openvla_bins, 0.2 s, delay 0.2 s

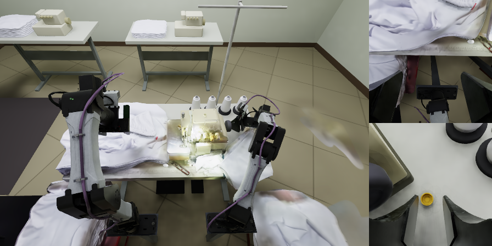R 280 8 1007, -80 -13 59, 54 -60 60, 36. L -267 34 652, -1 21 98, 100 -4 2, 87. Camera 829, 2 -63 -77

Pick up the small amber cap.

128 128 128 128 127 128 105 128 128 128 128 128 128 255
